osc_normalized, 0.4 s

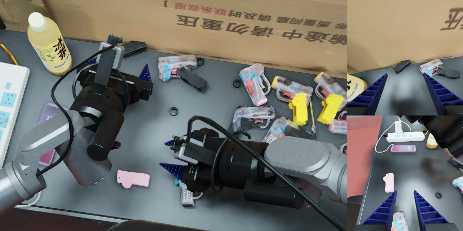R 299 22 79, 7 82 -57, 100 -9 -1, 41. L 477 134 94, 80 -11 -59, -14 -99 0, 85. Camera 144 -16 1139, 22 3 -98, 15 -99 0

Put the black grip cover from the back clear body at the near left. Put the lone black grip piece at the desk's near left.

[0.291, -0.101, -0.039, -0.024, -0.004, -0.136, 0.20, 0.062, -0.020, -0.069, -0.003, -0.008, 0.181, -0.63]
